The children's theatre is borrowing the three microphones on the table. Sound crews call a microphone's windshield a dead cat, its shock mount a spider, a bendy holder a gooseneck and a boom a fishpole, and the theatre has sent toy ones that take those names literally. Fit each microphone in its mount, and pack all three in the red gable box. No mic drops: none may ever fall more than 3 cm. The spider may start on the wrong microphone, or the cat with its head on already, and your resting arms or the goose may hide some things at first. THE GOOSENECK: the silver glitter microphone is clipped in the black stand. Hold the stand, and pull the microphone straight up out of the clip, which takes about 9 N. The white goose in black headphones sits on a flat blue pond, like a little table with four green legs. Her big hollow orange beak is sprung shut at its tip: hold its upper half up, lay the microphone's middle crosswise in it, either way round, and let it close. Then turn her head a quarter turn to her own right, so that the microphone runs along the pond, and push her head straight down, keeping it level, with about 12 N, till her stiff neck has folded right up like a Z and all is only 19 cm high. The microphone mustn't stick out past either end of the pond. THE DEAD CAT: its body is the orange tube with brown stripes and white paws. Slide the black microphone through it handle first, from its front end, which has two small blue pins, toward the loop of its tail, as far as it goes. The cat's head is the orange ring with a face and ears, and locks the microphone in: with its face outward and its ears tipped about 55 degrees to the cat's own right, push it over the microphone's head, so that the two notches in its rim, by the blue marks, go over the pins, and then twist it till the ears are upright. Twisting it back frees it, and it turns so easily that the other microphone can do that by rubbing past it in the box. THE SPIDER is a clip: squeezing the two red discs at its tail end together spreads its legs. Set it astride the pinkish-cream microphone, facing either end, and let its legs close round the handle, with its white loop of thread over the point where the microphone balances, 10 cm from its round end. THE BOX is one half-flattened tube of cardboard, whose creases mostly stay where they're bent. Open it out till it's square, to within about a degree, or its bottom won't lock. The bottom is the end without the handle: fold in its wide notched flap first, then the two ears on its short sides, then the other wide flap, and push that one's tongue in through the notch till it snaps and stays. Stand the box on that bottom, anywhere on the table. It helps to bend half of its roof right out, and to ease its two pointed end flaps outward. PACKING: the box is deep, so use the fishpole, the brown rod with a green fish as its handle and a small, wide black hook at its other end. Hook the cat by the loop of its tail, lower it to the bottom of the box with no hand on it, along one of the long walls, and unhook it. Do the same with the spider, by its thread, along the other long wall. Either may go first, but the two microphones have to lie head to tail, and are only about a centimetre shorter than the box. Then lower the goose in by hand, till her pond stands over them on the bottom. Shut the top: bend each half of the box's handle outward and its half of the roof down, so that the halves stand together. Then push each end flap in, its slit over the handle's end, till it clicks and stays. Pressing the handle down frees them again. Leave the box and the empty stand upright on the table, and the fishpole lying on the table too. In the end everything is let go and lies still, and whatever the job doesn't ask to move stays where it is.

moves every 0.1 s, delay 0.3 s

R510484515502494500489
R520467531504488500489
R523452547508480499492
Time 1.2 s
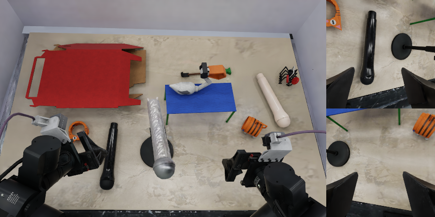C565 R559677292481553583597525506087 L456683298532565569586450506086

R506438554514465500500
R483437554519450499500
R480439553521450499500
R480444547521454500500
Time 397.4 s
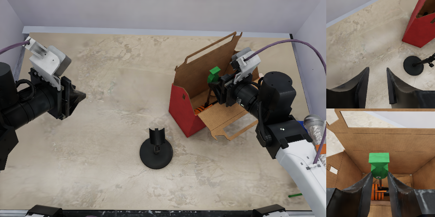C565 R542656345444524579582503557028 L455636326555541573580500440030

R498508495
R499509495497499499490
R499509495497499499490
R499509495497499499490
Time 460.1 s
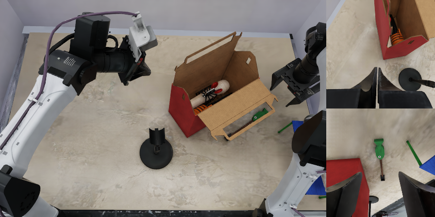C565 R604681346517598506548497412070 L498648347584545530535499406000

R519451468514517475500
R519457464513517476500
R518463463512517477500
R516473470510515480500
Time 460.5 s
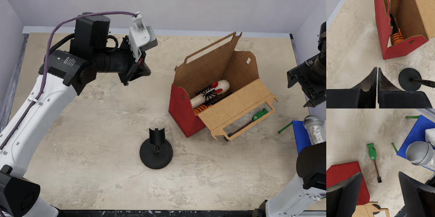C565 R609664337539591514537499407070 L498648347584545530535498406000

R516482469508515481500
R515489466507516481500
R514492467506515483500
R513495464507515483500
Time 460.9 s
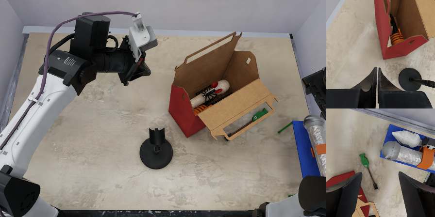C565 R613654325557581516525501403070 L498648347584545530535498406000

R513499464507515483500
R511503470505513485500
R510505472504512486500
R509506475504511487500
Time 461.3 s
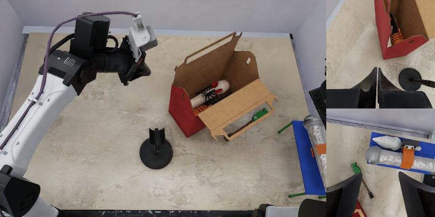C565 R616654314568573509513501401070 L498648347584545530535498406000

R507507480503509489500
R506506482503508490500
R506504486503507490500
R505506486502506491500
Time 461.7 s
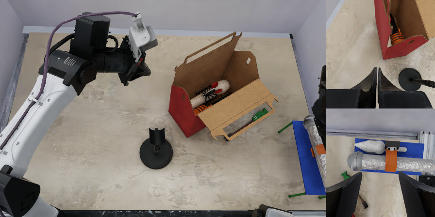C565 R618658304575567502503500400070 L498648347584545530535498406000

R507507490502504492500
R509505495502503494500
R510505498502502494500
R511504499502502495500
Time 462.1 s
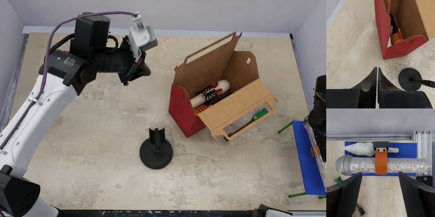C565 R618661299577564498498499400070 L498648347584545530535498406000

R511506498500502496500
R511505497500501496500
R510505497500501496500
R507504498500500496500
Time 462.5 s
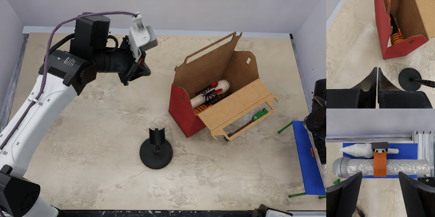C565 R620663298578563498497500400070 L498648347584545530535498406000

R505501498500500497500
R504499499501500497500
R504499498501500497500
R503499498501500497500
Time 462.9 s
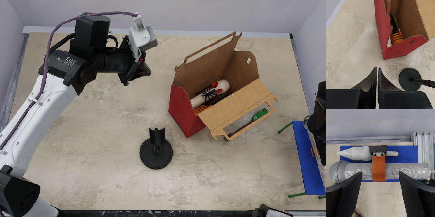C565 R621665298578562497496499400070 L498648347584545530535498406000

R502500498501500497500
R502500498
R502501498
R502501498
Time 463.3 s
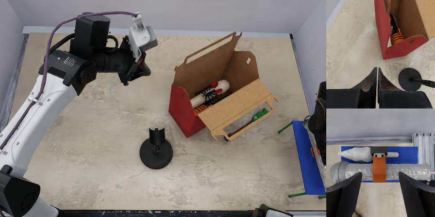C565 R622664298578562497497500400070 L498648347584545530535498406000

R502501498
R502501498
R502500498
R502500498
R502499498
R502499499
R502500499
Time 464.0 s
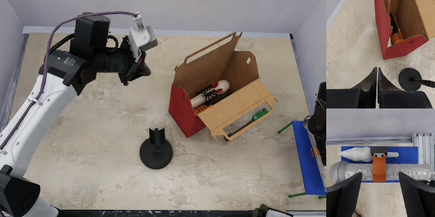C565 R622665298578562498497500400070 L498648347584545530535498406000

R502500499
R502500499
R502500498
R502499499
R502499498
R502498499
R502498499
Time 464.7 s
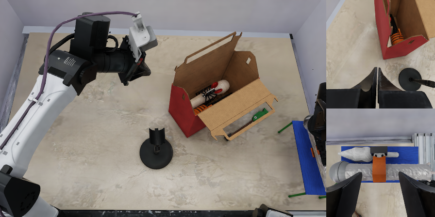C565 R622665298578562498497501400070 L498648347584545530535498406000

R502498499
R502498499
R512509500
R520517500500500499500
R520518501
R520516505
R516513510503496500500
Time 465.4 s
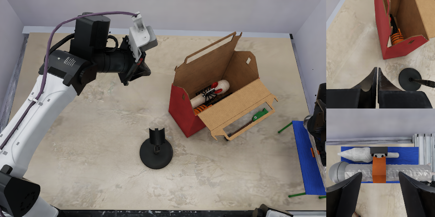C565 R623666297579561497497500400070 L498648347584545530535498406000

R512512509503496500500
R511512508503497501500
R508509509503497501500
R506508508503497502500
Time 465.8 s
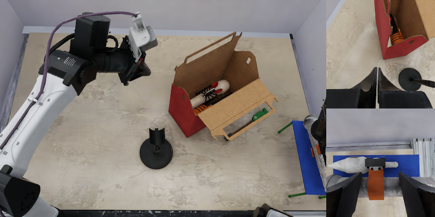C565 R629672296580560495495498400070 L498648347584545530535498406000

R506509507503498502500
R505510506502498502500
R505511506502498502500
R504511506502498502500
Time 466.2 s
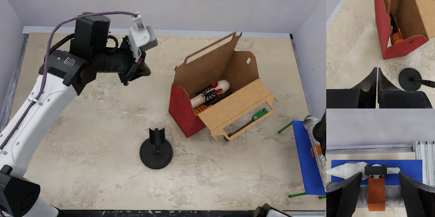C565 R632674296580560496496499400070 L498648347584545530535498406000

R502509506501498503500
R500507505501498503500
R499507505501498503500
R499507504501498503500
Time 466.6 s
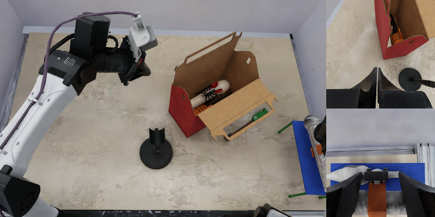C565 R634676297581559497496500400070 L498648347584545530535498406000

R498505504501499503460
R497503504500499502460
R497503503500500502461
R497503503500500502485
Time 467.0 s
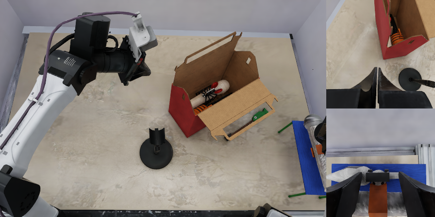C565 R634676297581559497497500400065 L498648347584545530535498406000

R498503502500500502485
R498503502500500502485
R498503502
R498503502
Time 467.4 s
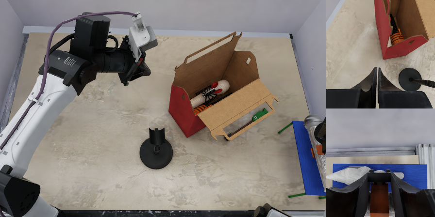C565 R634676297581559498497500400037 L498648347584545530535498406000

R498503502
R498503502
R498503502
R498503502
R499489501501501500490
R500476501502502498490
R500466502504502496490
R501457504506501494490
R502448507507500492490
R503441508506499491490
R501436508504497491490
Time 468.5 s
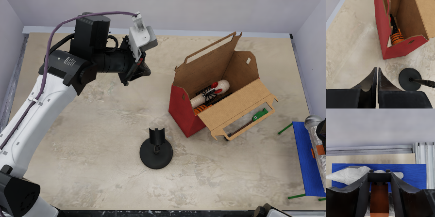C565 R633674296579561495496497400036 L498648347584545530535498406000

R500434506502496491490
R498433503500496490490
R497432499500495490490
R496430497500495489490
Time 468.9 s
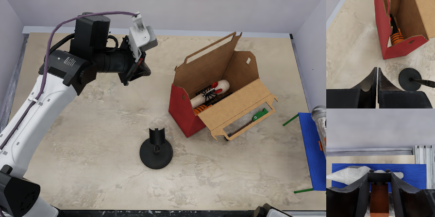C565 R633661299580559499498501400036 L498648347584545530535498406000

R496429496500494488490
R494428495500493487490
R493428495500492487490
R490430495501489487490
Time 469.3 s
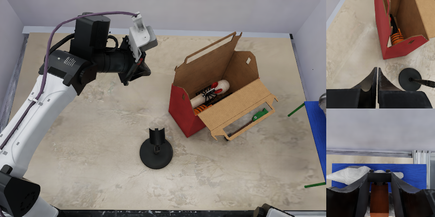C565 R630645302582557505505502400036 L498648347584545530535498406000

R488431495502486487490
R486436497503481488490
R484439499503477489490
R482447504504474491490
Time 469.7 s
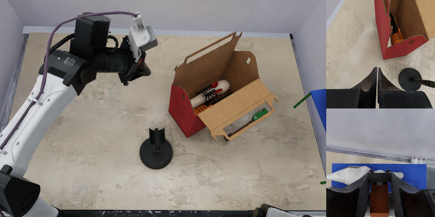C565 R627627304584552515516503401036 L498648347584545530535498406000

R478454510505471492490
R474462515506469494490
R470464518508468494490
R467461518511467494490
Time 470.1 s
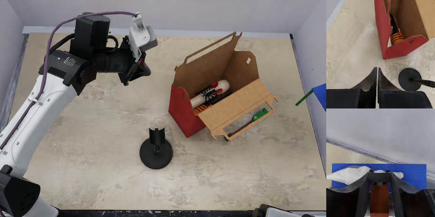C565 R622613303582547532536502407036 L498648347584545530535498406000

R465457518514467494490
R464455519517467494490
R464454520518467494490
R462457523517466494490
